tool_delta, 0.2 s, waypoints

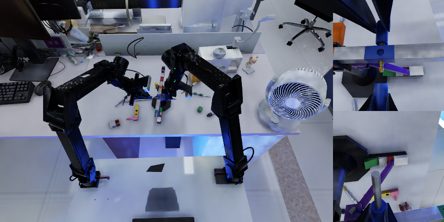R -9 698 528, -29 95 -14, -9 -18 -98, 14. L -99 694 534, 70 71 1, -10 11 -99, 13. Camera 835, -1 84 54, 100 1 0

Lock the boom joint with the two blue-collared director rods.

R495500501500501500486 L500500500500500500487
